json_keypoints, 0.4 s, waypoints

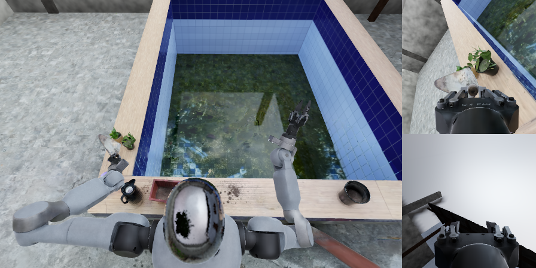R 592 -501 580, 67 -35 65, -73 -16 67, 58. L 505 515 194, 80 30 -52, -24 -64 -73, 22. Camera -112 -18 1330, 56 1 -83, 2 -100 -1
{"right": {"points": [511.4, -459.7, 501.5, 620.6, -495.3, 553.6, 564.3, -507.5, 605.5]}, "left": {"points": [410.0, 478.1, 256.7, 500.5, 501.2, 178.5, 510.4, 528.0, 209.1]}}

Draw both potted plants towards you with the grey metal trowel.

{"right": {"points": [511.6, -459.4, 501.3, 620.9, -495.1, 553.2, 563.9, -507.4, 605.7]}, "left": {"points": [427.9, 484.9, 227.8, 502.5, 512.8, 137.5, 511.6, 524.5, 150.9]}}
